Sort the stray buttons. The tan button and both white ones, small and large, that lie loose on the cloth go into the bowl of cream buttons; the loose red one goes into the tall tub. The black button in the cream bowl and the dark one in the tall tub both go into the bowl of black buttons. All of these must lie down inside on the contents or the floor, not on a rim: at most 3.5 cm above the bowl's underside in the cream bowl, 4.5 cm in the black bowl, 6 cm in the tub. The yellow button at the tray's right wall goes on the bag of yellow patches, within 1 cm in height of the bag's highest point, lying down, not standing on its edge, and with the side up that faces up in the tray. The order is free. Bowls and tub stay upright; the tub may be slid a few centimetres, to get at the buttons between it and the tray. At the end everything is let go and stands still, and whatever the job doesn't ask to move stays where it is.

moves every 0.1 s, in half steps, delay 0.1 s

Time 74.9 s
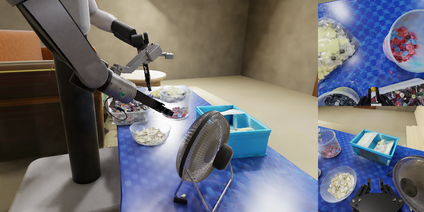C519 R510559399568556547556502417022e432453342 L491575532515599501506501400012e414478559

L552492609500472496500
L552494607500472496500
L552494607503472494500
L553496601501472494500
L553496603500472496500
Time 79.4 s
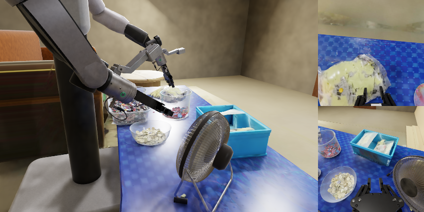C519 R510559399568556547556502417022e432453342 L523578558540590514530501405035e427478554

L519550399504524482500
L516548417505522484500
L507550444503516490500
L499552470500508496500
L496546496
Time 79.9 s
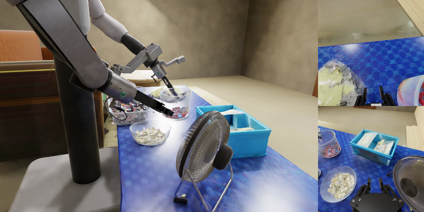C519 R510559399568556547556502417022e432453342 L528587538555583508512501401035e428484544

L498538500
L500520502
L500506500
hold
hold
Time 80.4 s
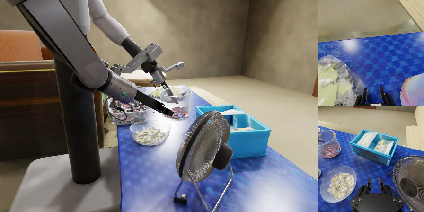C519 R510559399568556547556502417022e432453342 L527595538555583508512502401035e432485538

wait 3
L497500508
L493500515
L488500521
L485500515
L485502513
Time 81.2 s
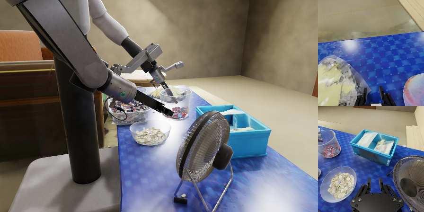C519 R510559399568556547556502417022e432453342 L527595540556583508511502401035e431485539

L485502513
L489502509
L493502505
hold
hold
